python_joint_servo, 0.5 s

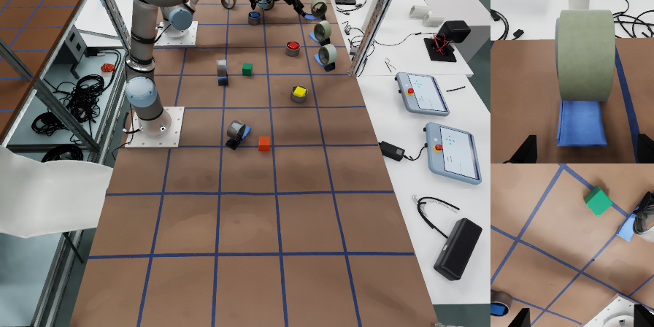R joints 111 -67 64 -78 -67 73, 499 68 335, -29 31 -90, -80 -60 5, 88. L joints -63 -140 -95 10 70 18, 817 542 41, 75 1 -66, 1 -100 0, 88. Camera 430 -1154 989, -1 50 -86, 100 0 -1
right.servo_j([1.934, -1.170, 1.125, -1.367, -1.174, 1.270])
right.gripper.move(0.088)
left.servo_j([-1.098, -2.436, -1.652, 0.178, 1.223, 0.314])
left.gripper.move(0.088)

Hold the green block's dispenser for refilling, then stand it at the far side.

left.servo_j([-1.089, -2.394, -1.697, 0.180, 1.216, 0.321])
